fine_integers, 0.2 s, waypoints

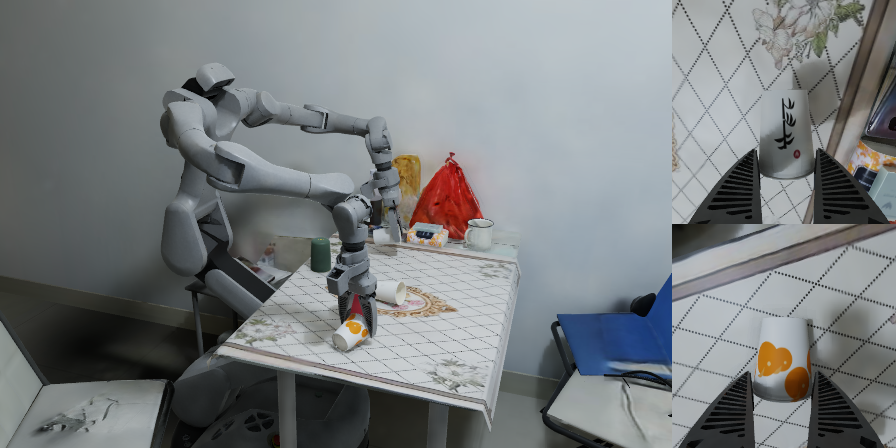R 524 -216 41, 4 10 -99, -95 32 0, 82. L 481 377 87, 24 1 -97, -14 99 -2, 75. Camera 958 -1612 868, -32 88 -34, 94 34 0
52356,-21637,4125,-17767,24816,916,8235,48096,37708,8684,-2015,28891,-88,7474

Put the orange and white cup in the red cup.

52161,-21313,4012,-17875,24793,1015,7883,48098,37712,8686,-2011,28894,-80,7071
